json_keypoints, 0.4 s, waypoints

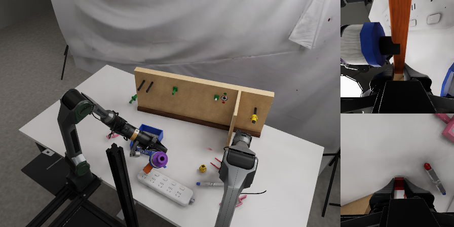R 380 -199 21, 0 11 -99, -98 19 2, 23. L 261 68 102, 26 -83 -49, 23 54 -81, 22. Camera -314 -331 1018, 60 38 -70, 53 -85 0
{"right": {"points": [379.7, -211.8, 140.7, 400.6, -202.8, 21.0, 358.6, -194.8, 21.9]}, "left": {"points": [229.5, 168.3, 160.5, 265.6, 79.6, 85.2, 255.9, 56.8, 119.1]}}

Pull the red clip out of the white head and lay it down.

{"right": {"points": [380.5, -212.1, 139.7, 390.5, -201.0, 20.2, 370.9, -197.2, 20.6]}, "left": {"points": [229.9, 168.3, 160.6, 263.4, 73.6, 94.1, 258.7, 62.7, 110.2]}}
